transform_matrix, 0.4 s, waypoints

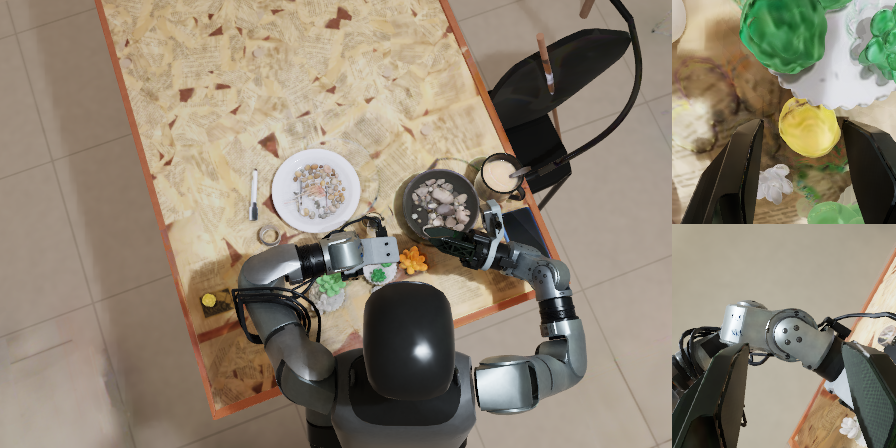R 250 -60 201, 22 96 17, 52 3 -86, 44. L 235 70 19, 3 -12 -99, -99 -17 -1, 38. Camera -29 98 1311, 26 1 -97, 2 -100 0
right matrix: 0.827 0.516 0.224 0.250 -0.281 0.034 0.959 -0.060 0.488 -0.856 0.173 0.201; gripper: 0.044
left matrix: 0.165 -0.986 0.025 0.235 -0.979 -0.166 -0.117 0.070 0.119 -0.006 -0.993 0.019; gripper: 0.038

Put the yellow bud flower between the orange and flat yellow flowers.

right matrix: 0.823 0.521 0.224 0.250 -0.280 0.030 0.959 -0.061 0.493 -0.853 0.171 0.200; gripper: 0.045
left matrix: 0.165 -0.986 0.015 0.233 -0.979 -0.166 -0.117 0.070 0.117 0.005 -0.993 0.013; gripper: 0.000
